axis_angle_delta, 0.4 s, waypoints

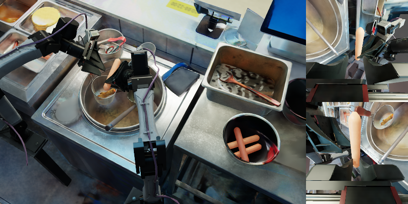R 300 13 295, 15 83 -54, 18 -56 -81, 20. L 325 70 310, 29 -82 -50, 6 -50 86, 50. Camera -178 -437 1218, 45 24 -86, 47 -88 0

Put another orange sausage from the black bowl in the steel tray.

right position: -1.2 2.2 0.1; rotation: 0.45 0.84 -0.28 8.5; gripper: 0.1
left position: 0.6 -1.5 -1.3; rotation: 0.02 0.73 0.68 1.8; gripper: 5.1
